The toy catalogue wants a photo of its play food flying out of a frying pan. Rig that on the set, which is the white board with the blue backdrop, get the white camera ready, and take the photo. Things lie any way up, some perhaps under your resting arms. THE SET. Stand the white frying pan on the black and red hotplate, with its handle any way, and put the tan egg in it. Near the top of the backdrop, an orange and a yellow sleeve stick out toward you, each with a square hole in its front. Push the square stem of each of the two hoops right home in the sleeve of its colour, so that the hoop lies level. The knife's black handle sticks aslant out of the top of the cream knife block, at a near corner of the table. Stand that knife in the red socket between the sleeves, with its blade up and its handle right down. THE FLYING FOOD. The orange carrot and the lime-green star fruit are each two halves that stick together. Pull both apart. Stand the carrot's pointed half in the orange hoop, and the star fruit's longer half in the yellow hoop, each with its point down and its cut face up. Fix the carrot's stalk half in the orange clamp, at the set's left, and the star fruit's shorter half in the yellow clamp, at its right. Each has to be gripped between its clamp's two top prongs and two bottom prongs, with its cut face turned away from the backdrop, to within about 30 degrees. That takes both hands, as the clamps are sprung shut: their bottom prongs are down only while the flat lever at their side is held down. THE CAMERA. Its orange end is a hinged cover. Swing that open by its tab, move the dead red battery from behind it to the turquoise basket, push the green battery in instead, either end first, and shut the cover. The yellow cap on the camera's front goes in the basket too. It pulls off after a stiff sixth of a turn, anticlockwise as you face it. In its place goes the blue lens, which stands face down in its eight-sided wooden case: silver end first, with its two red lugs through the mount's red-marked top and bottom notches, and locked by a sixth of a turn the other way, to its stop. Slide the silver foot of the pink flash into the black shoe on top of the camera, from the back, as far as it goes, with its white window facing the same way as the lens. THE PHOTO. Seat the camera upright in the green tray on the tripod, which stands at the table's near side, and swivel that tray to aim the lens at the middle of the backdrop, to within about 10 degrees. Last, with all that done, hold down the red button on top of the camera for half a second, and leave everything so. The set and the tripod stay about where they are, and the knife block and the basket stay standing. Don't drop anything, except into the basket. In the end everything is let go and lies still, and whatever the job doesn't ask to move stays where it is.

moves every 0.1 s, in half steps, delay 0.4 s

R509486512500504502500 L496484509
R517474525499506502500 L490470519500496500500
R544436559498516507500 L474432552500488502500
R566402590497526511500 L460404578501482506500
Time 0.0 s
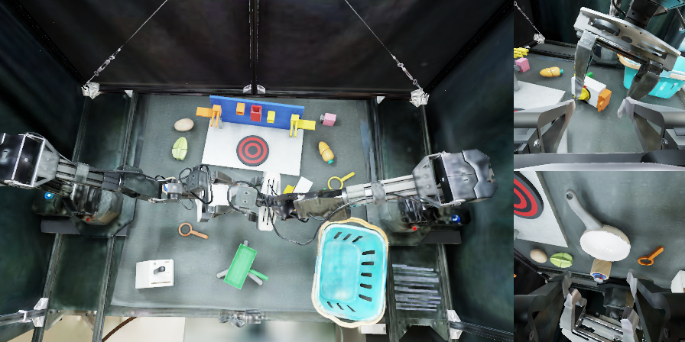C573 R496725296439575527485522404061 L494719296596528500497512599062

R587394606497532513500 L443392599503478512500
R599400605495532512500 L434396604503476518500
R612412599494532508500 L419414603501474529500
R619420594491534506500 L408426600501472535500
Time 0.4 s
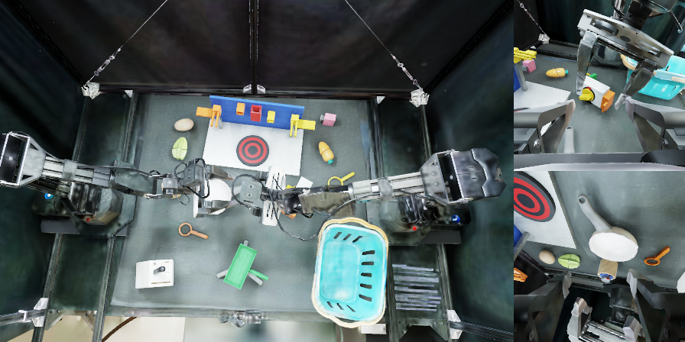C573 R502718304441574531478522405061 L489711303595531505491512599062

R620434583488534503500 L403446591498472542500
R617446571488532501500 L405460582494472543500
R607462557485528500500 L414470567490474544500
R599470549483524498500 L420478560490476542500
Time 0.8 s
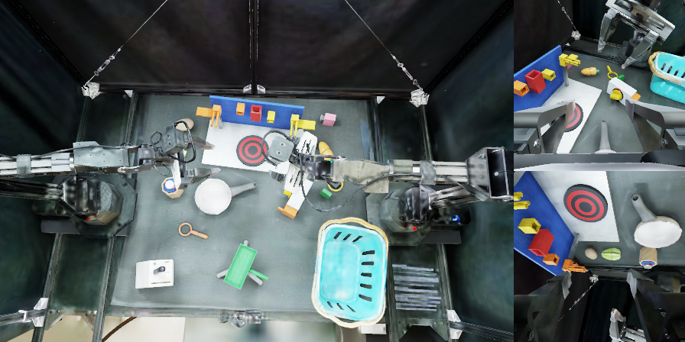C573 R521702322444573540459518411061 L475697321587546519474508596062

R587480540483522496500 L433484546489482538500
R573480537481520497500 L442488540488484534500
R553482530481516497500 L456492532488486528500
R538484527481514499500 L470494526489488523500
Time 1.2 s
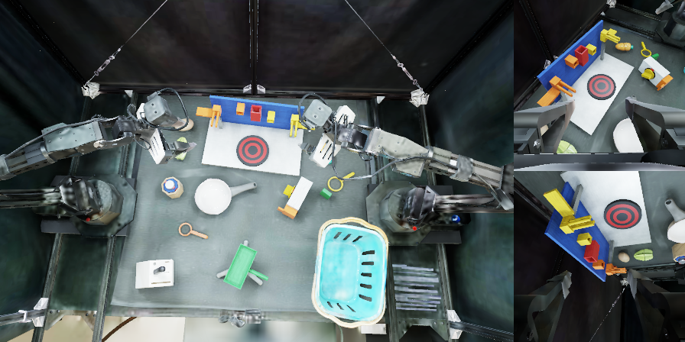C573 R541694334452577543445512418061 L458693334567569529457504590062

R520488524485508500500 L484494519494494516500
R509492518489506499500 L491494515496496509500
R499494511494502500500 L500492508
R496494507 L502492508
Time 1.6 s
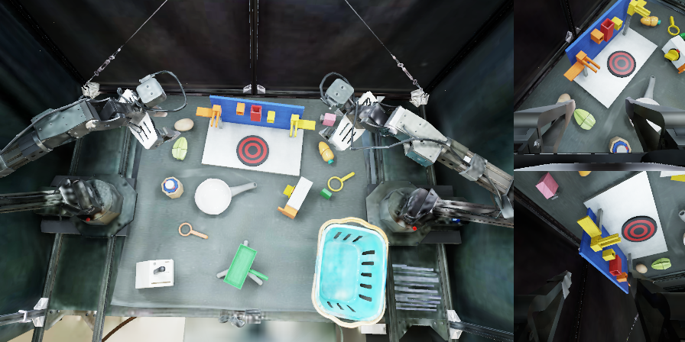C573 R553693340460583539436506423061 L448693339550582529448502585062

R493494506 L505490505
R493494506 L505490505
R493494506 L505492505
R493494506 L505492505
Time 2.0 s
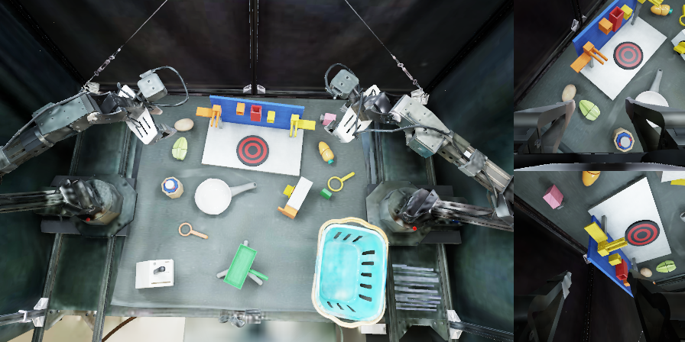C573 R555693341462585536435503424061 L447693341546584528446501584062

R495494505 L505492505
R495492505 L503494503
R495494505 L503496503
R494492508 L502498501
R495494505 L503496503
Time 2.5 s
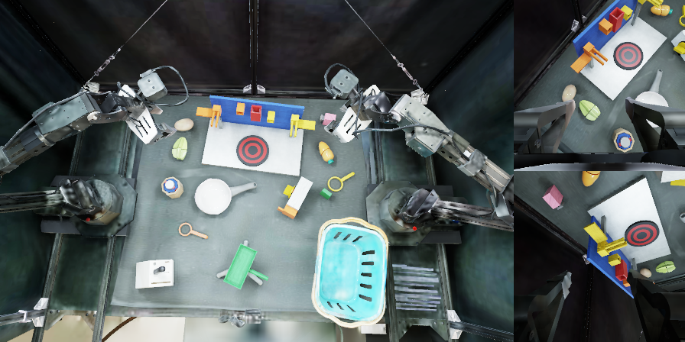C573 R555693342462586536435503424061 L447693341546584528446501584062

R493494506
R493494506 L500496502
R495494505 L500496502
R495494505 L500496502
R495494505 L502496501
R495494505 L502496501
R493492506 L500496502
R495494505
R493494506
R493494506
R493494506
R495494505
R495494505
R496494507
R493492506
R495494505
R493494506 L508514490497498505465
R495494505 L517524479496496507465
R493494506 L542560446490490517478
R495494505 L560590419488484526500
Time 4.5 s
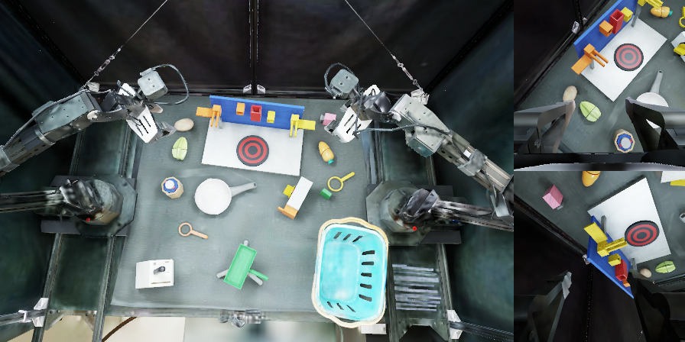C573 R555693342462586536435503424061 L447692341546584529446501584062

R493494506 L570612402486484533500
R493494506 L566620401486484535500
R495494505 L562618404486482535500
R493494506 L565610405486482533500
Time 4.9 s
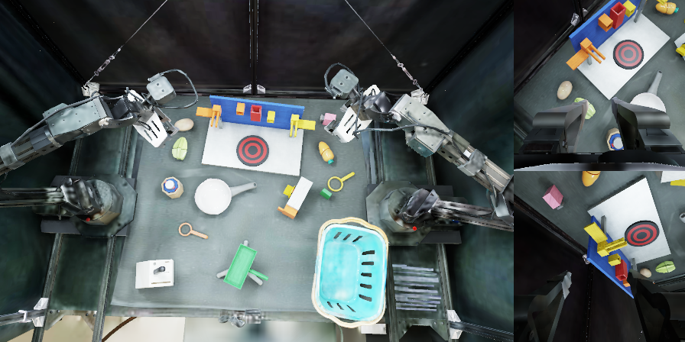C573 R555693342462586536435503424061 L453700335537589527438502579028

R493494506 L562598412487484530500
R493494506 L558590413488484528500
R493494506 L551578423489484523500
R493492506 L546570428491486521500
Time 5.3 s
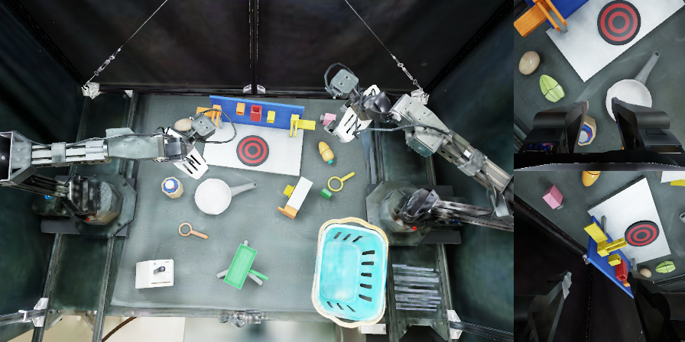C573 R555693342462586536435503424061 L465721318515597520429496571028

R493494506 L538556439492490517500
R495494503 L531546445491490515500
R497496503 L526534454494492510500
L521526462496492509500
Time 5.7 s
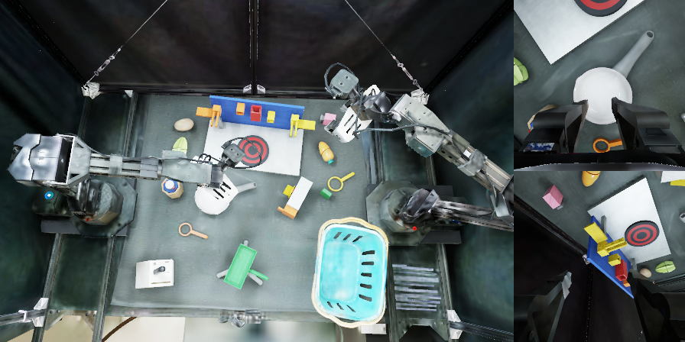C573 R555693342462586536435503424061 L475737305497599514424489563028

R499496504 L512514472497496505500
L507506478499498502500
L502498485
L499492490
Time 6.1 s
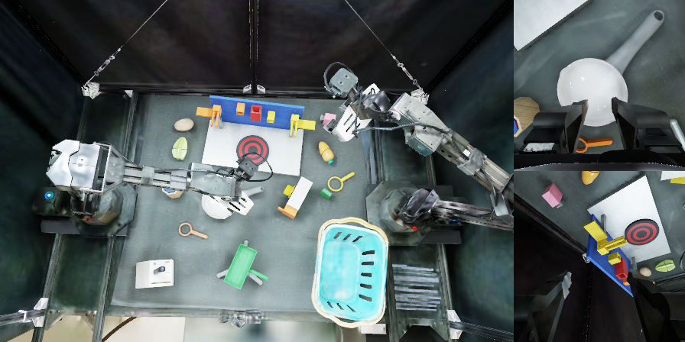C573 R554692342462585536435503424061 L481746298488599509421485560028

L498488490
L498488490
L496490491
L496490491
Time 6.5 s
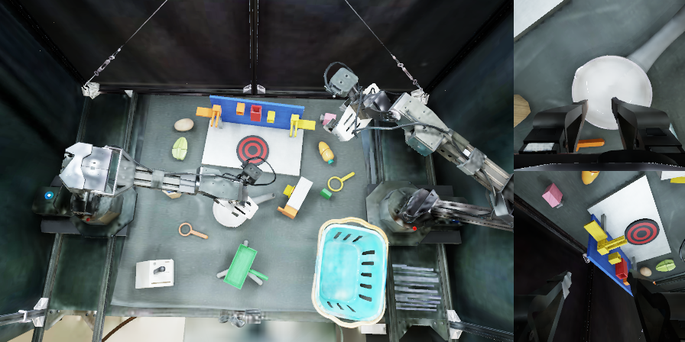C573 R554692342462585536435503424061 L482748296487599508421484559028

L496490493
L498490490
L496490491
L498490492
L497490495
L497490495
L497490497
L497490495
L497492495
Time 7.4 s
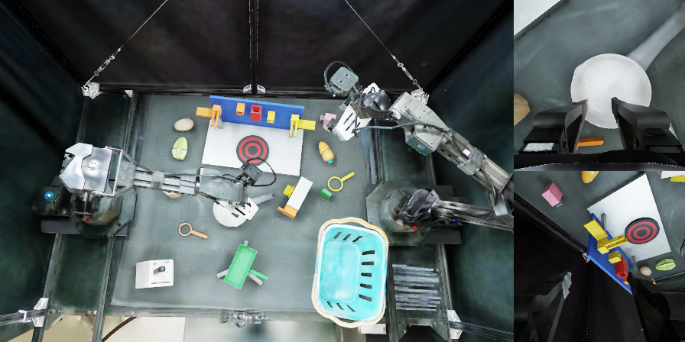C573 R554692342462585536435503424061 L482748295486599508420484559028

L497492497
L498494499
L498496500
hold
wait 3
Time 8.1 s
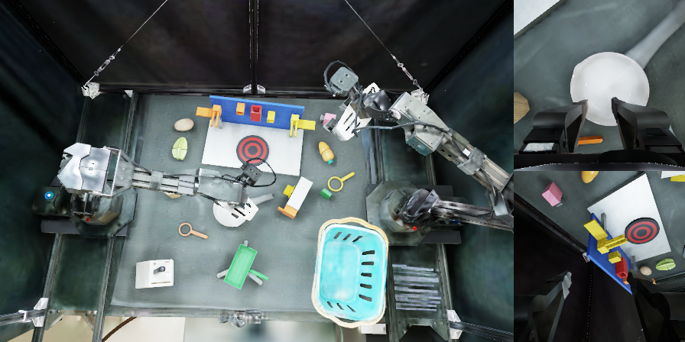C573 R554692342462585536435503424061 L482747295487599508420485559028

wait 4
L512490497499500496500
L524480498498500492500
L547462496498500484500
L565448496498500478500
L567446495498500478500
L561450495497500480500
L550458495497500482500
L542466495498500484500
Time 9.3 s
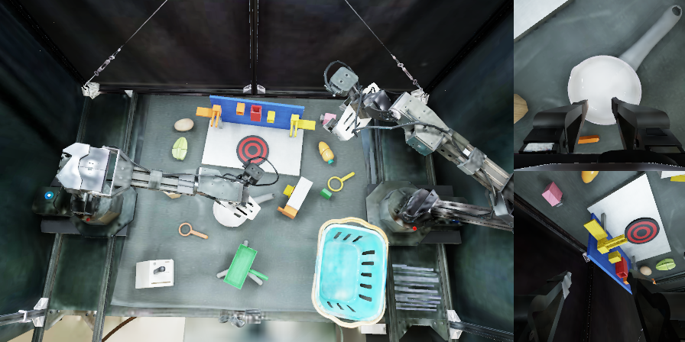C573 R554692342462585536435503424061 L487743295493599508420490559028

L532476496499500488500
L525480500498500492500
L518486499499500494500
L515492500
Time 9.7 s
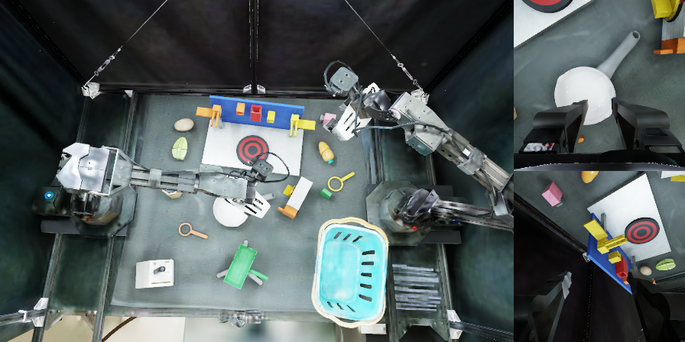C573 R554692342462585536435503424061 L495736294503600507419498559028

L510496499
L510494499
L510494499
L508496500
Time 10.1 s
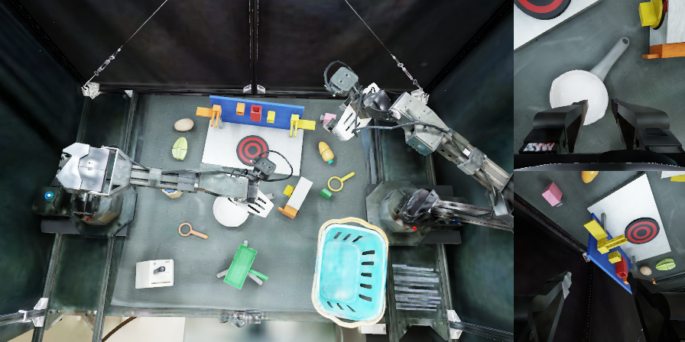C573 R554692342462585536435503424061 L497734294505600507419500559028

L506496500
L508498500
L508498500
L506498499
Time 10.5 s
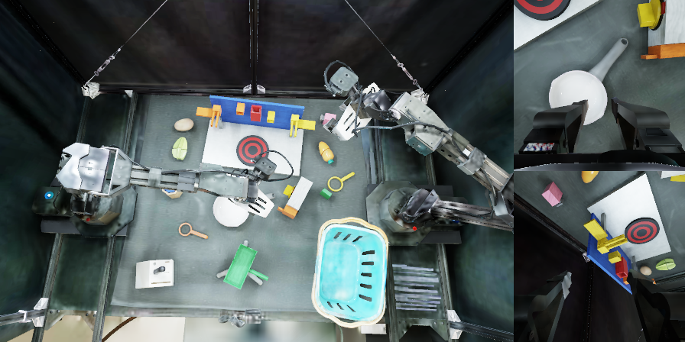C573 R554692342462585536435503424061 L497734294506600507419501559028

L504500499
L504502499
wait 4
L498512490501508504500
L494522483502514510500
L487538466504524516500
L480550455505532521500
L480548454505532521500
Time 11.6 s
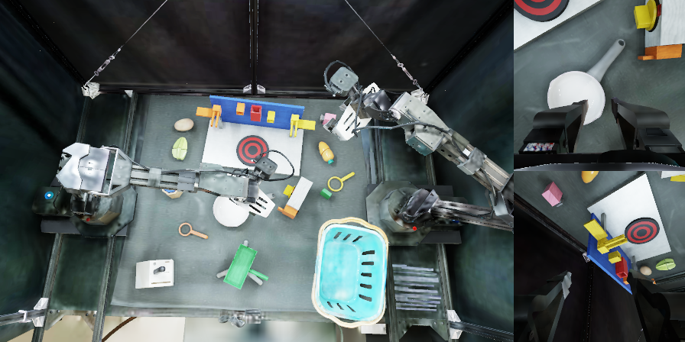C573 R554692342462585536435503424061 L498734294506600506419501559028

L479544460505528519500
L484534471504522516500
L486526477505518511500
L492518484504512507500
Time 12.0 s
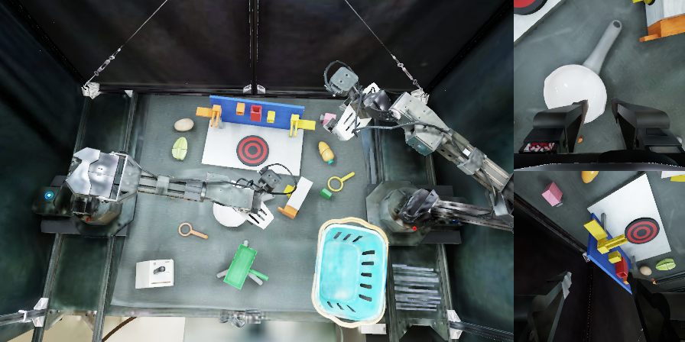C573 R554692342462585536435503424061 L496741287497600508431492572028

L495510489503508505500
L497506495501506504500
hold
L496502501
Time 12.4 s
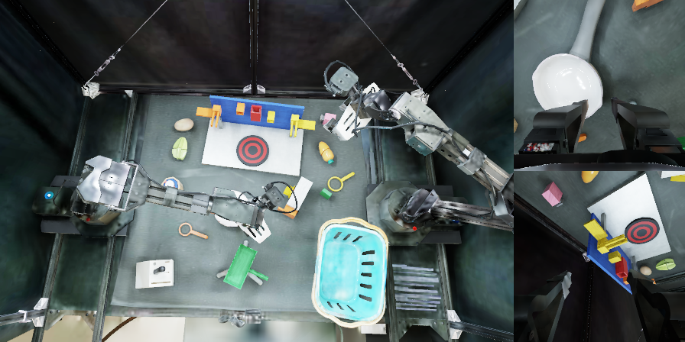C573 R554692342462585536435503424061 L493746282491599511440486579028

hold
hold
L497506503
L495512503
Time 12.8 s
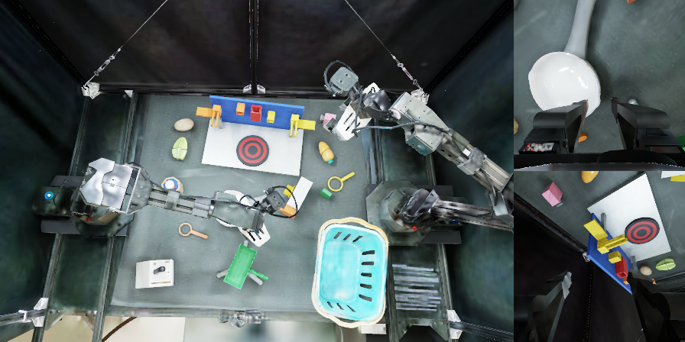C573 R554692342462585536435503424061 L493747282490599511442485580028

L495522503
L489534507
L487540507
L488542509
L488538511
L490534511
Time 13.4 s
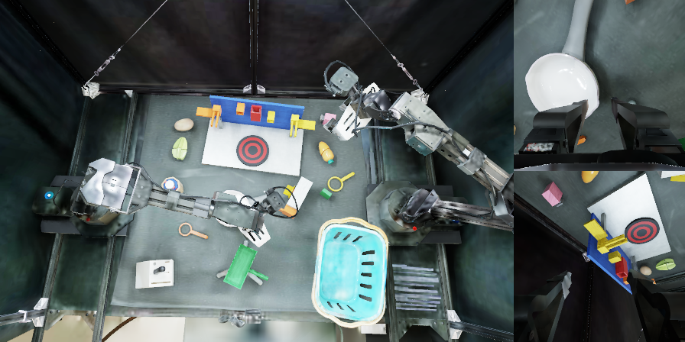C573 R554692342462585536435503424061 L494749281491599511442486581028

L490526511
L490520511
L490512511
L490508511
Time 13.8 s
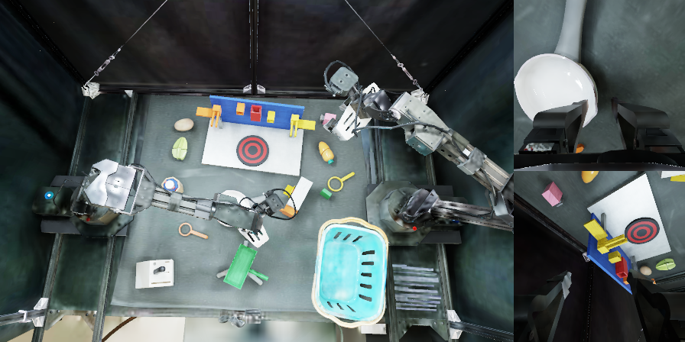C573 R554692342462585536435503424061 L493755281491599511443486581028

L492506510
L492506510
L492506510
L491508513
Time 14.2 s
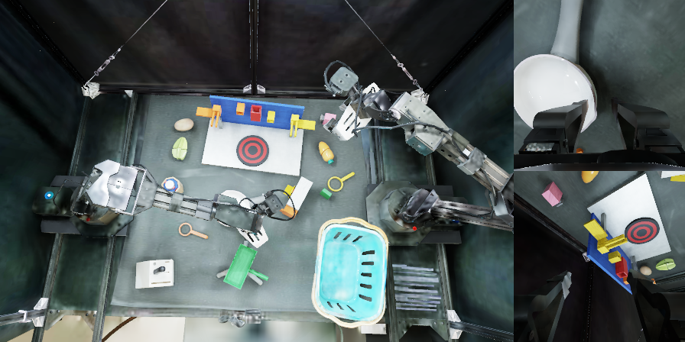C573 R554692342462585536435503424061 L493756282491599511443486581028

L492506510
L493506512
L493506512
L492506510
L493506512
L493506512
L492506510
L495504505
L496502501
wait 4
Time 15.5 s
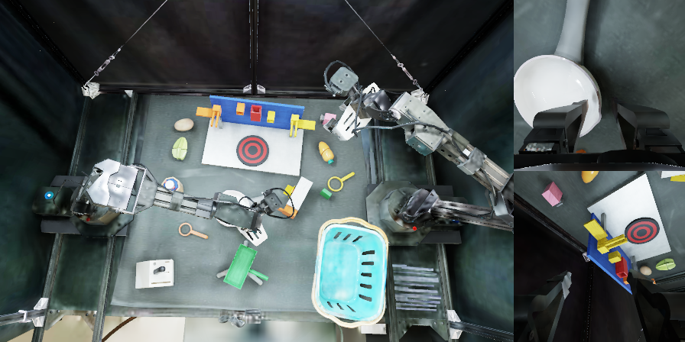C573 R554692342462585536435503424061 L492757283490599511443485581028

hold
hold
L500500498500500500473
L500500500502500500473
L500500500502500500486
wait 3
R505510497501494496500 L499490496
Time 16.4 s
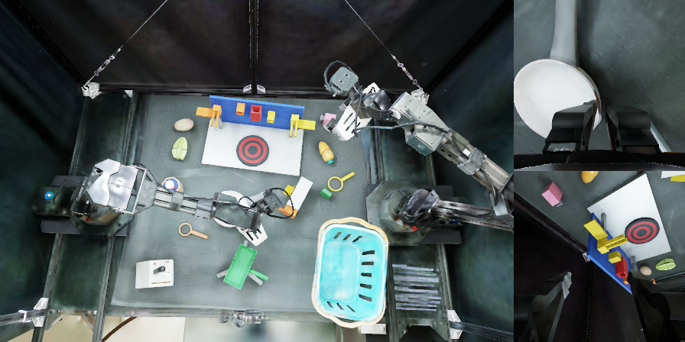C573 R554692342462585536435503424061 L492757283490599512443484580004

R511518493504486491500 L501480498
R525542483505464478500 L503452497
R535564477506448467500 L505424497
R539570476505438462500 L514424531499522494497
R537570476505436462500 L520440569497544495497
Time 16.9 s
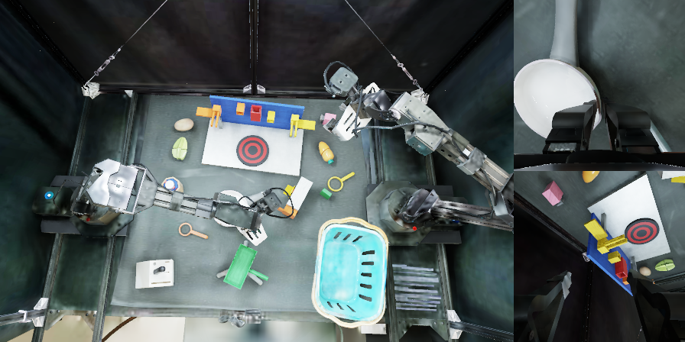C573 R554693342462585535438505422061 L491757284488599512443483580004

R533570477501434465500 L524460611499558494497
R531570478499434465500 L522472637499562496497
R529568478495434466500 L520478633499562496497
R528564480494434468500 L517480622500558494497
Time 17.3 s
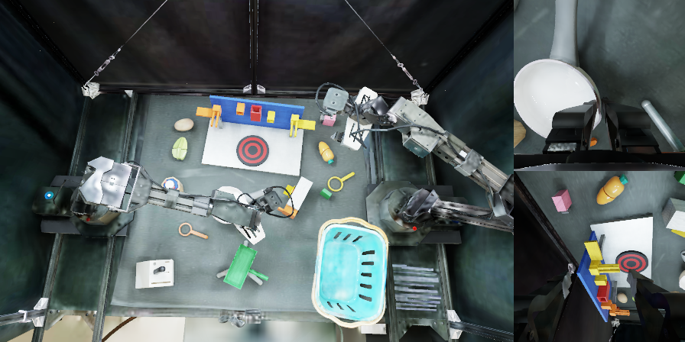C573 R560702339469591528474520406061 L491748287489598514455483588004

R525562483493432471500 L514482604500552494497
R523558484491432473500 L515482593500548494497
R519556485490432476500 L513482577499540496497
R517556485488430476500 L511484569499534496497
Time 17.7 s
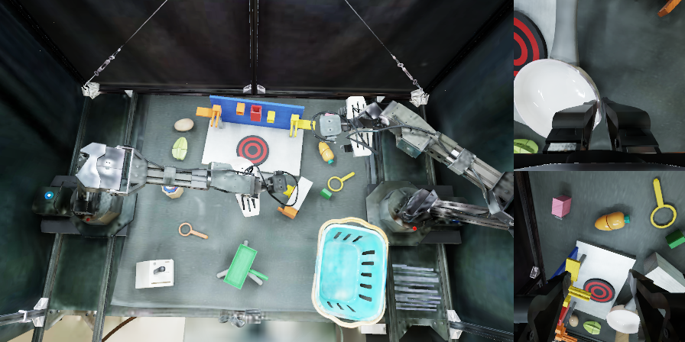C573 R564713337479596518522523405061 L494746310494599516493484598004

R514552488484430479500 L512484555499526494497
R510552491483430482500 L516482546500522494497
R508550492481430484500 L516482529500514494497
R503546495482428486500 L516482521500510492497
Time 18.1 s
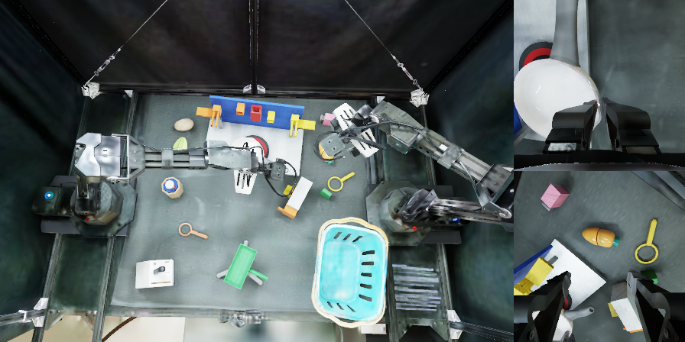C573 R567721336488599508564514425061 L494746325498599516521485597004

R498542500481428490500 L515484511498504492497
R495542505480428493500 L514484507499502494497
R496540507478436495500 L512484505
R493538506478440495500 L511484503500500494497
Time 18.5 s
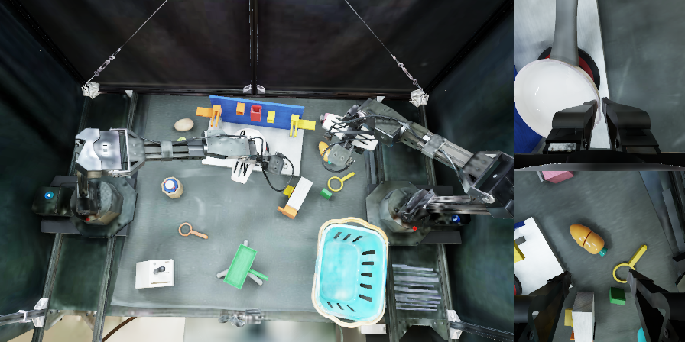C573 R568730336498600495592500462061 L495746331500599516531485594004

R493536506481446497500 L511486503500500494497
R493532506481452499500 L511486503
R493528504484460500500 L511486503
R495524505484466502500 L511486501
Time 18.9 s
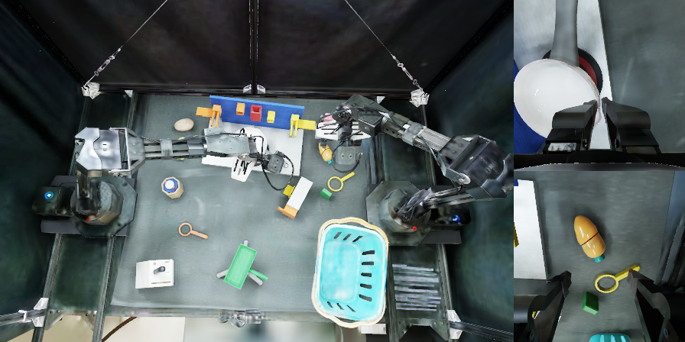C573 R566737338506599485600495505061 L495745331500599516532485594004

R497520503488474501500 L513486501
R497516503490478501500 L511486503
R500512498492486500500 L511486503
R500506498494490500500 L511486503
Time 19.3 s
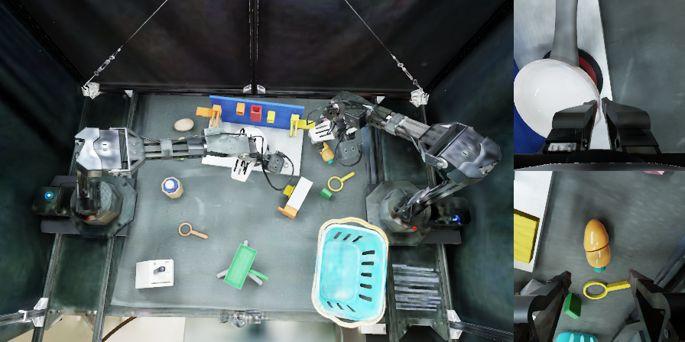C573 R564743340511597478594497533061 L495745331500599516532485594004

R503500495496494499500 L511486501
R505498495 L511486501
R506496492 L511486503
R506496492 L511486503
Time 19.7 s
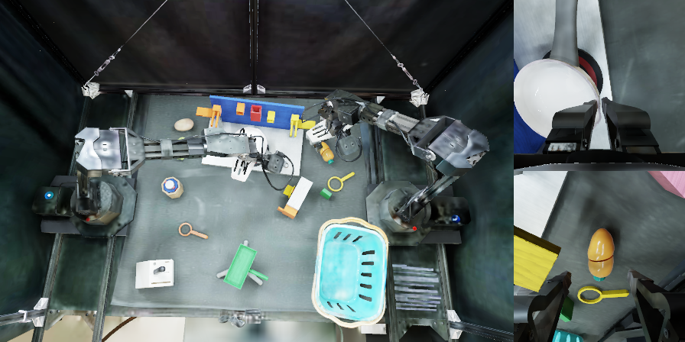C573 R563746342512596475590500543061 L495745331500599516532485594004

R507496494 L511486501
R506496492 L511486503
R504496493 L511486501
R507496494 L511486503
R506496492 L511486503
R506496492 L511486503
R506496492 L511486501
R506496492 L509486504
R506496492 L511486501
R506496492 L511486501
R506496492 L511486503
R506496492 L509486502
R507496494 L511486503
R506496492 L511486501
R505496495 L511486501
R505496495 L511486503
R505496495 L511486501
R505498495 L511486503
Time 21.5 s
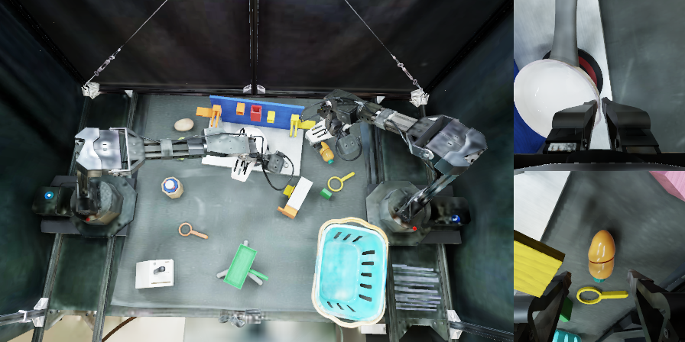C573 R563746342513596475590500544061 L495745331500599516532485594004

R505496495 L511486501
R505496495 L511486503
R505498495 L509488502
R504498493 L513502501
R505498495 L513532501
R505496495 L511546501
R505496495 L506536500
R505496495 L504514501
R505496495 L504502501
R505496495 L504500499
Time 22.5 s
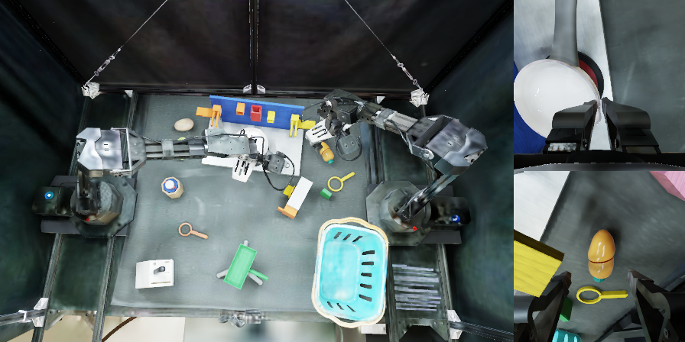C573 R563746342513596475590500544061 L496749331502599516532484593004

R503498495
R503498495
R503498495
R503496495
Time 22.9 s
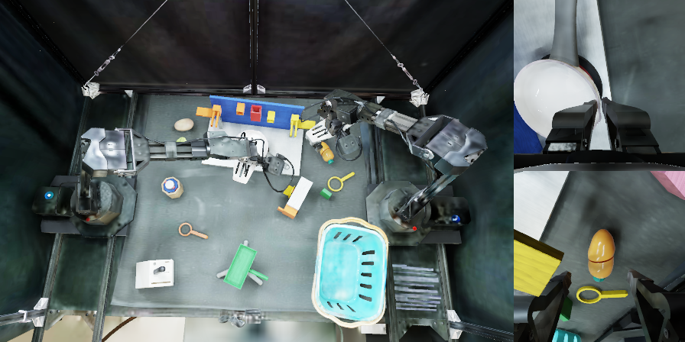C573 R563746341513596474590500544061 L496751331502599516532484593004

R503496495
R503498495
R505498495
R503496495
R503498495
R503496497
R503498495
R503498495
R503498495
R503498495
R503498495
R503498495
R501498498
hold
hold
R503498497
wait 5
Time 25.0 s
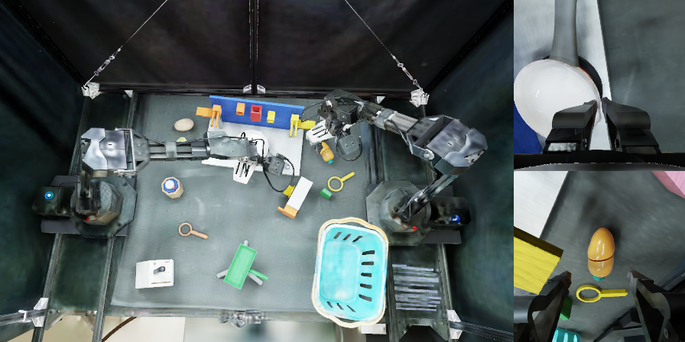C573 R564746341513596474590500544061 L497751331503599516532484594004

hold
R502506500
R505510497500502498500
R506520492
R508528492498504499500
R508532490
R506538490
R506540490
